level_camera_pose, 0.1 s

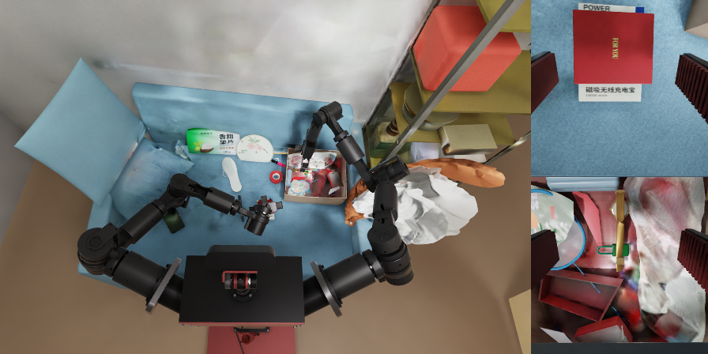R 204 1292 745, -5 100 3, 13 -2 99, 85. L 30 1390 550, 4 92 39, 98 -11 16, 84. Camera 1491, 2 89 46, 100 -2 0
R551823436495600503513498599085 L507848388504592539598489516084

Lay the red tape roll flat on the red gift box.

R551820436495600503513497599086 L508846388504592539598489516085
